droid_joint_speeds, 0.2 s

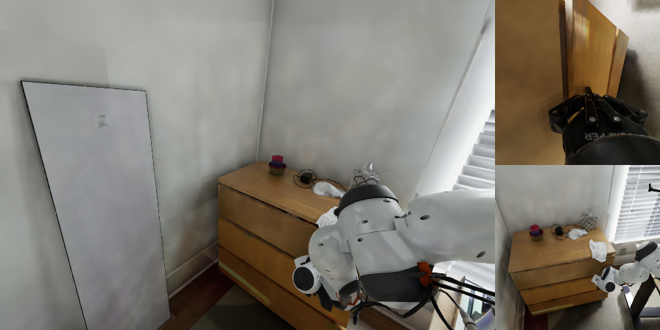R joints 48 98 -36 -101 -25 174 56, 467 -110 -311, 18 -68 -71, -17 69 -70, 0. Camera 167 599 497, 72 -60 -35, -62 -78 7

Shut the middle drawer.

[0.01, 0.00, 0.00, 0.00, 0.00, 0.00, 0.00, 1.00]
